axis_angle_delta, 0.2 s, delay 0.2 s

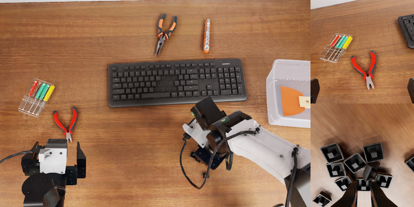R 206 -137 20, -2 -1 -100, 71 -70 -1, 15. L 214 263 134, 90 9 -43, 1 -98 -18, 94. Camera 27 35 897, 36 -2 -93, -3 -100 1

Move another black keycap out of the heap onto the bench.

right position: 0.0 0.0 0.0; rotation: -0.23 0.02 -0.97 0.2; gripper: 0.0
left position: 0.0 0.0 0.0; rotation: 0.08 -1.00 -0.01 0.1; gripper: 9.4
